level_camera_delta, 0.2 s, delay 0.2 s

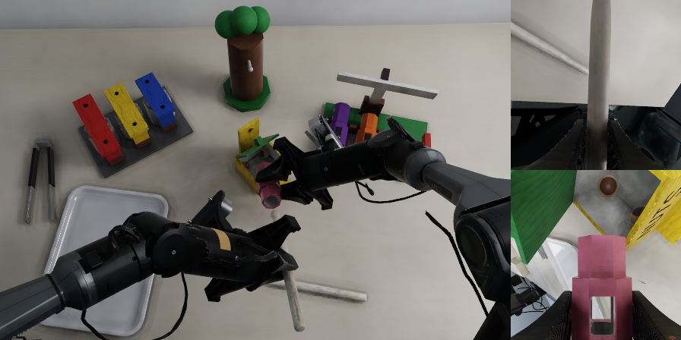R 27 760 319, -80 60 3, 55 75 -38, 38. L 38 663 152, 66 75 5, 66 -61 44, 14. Camera 856, 0 91 41, 100 0 0

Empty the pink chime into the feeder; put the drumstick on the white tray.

R507470498502500497489 L503487477500501500486
